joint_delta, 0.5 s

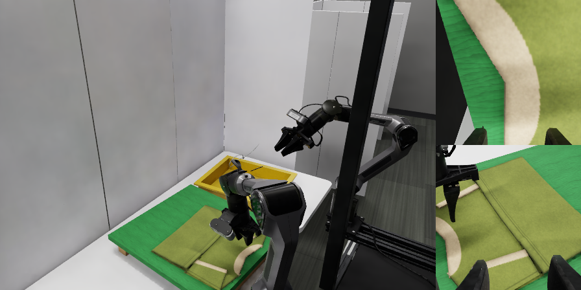R joints 22 51 -51 44 53 -55, 180 -110 347, 40 78 -48, 88 -47 -2, 30. L joints -37 80 -50 -12 62 -108, 171 137 149, -9 -18 -98, 97 -22 -4, 29. Camera -238 874 866, 51 -74 -43, -82 -57 0

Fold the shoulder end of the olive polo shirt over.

R500500500500500500501 L499500499491512502501
